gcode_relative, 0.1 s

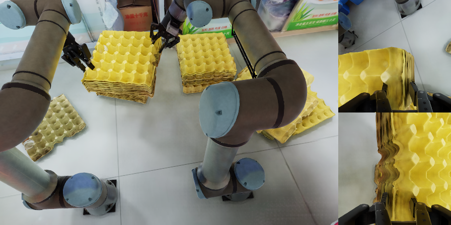R 554 -4 338, -3 52 -86, 20 84 50, 40. L 469 294 326, -36 -42 -83, 18 85 -50, 40. Camera -143 -6 962, 50 -3 -87, -9 -100 -1

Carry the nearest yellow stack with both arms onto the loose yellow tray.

T1 G91 G1 X2.6 Y1.1 Z-1.1 A0.0 B0.0 C0.0 S0.0
T2 G91 G1 X2.4 Y0.6 Z-1.4 A0.0 B0.0 C0.0 S0.9
